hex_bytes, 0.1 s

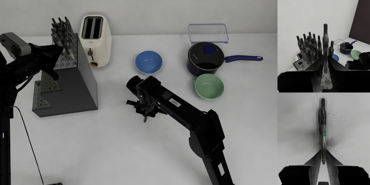R 22 890 334, 1 100 -1, 96 -1 -29, 10. L -237 500 392, 62 22 75, 77 -1 -63, 9. Camera 902, -1 90 44, 100 1 0

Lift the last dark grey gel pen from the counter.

7E87F87CA8117EB7FFFFF8037DE800800800800FFF
